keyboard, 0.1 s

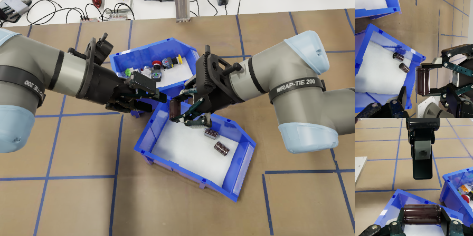R -29 505 250, -76 65 0, 1 1 100, 52. L -76 468 249, 75 66 1, 66 -75 1, 61. Camera 766, -5 91 41, 100 5 0

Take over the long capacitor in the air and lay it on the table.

R> x39 L> x1
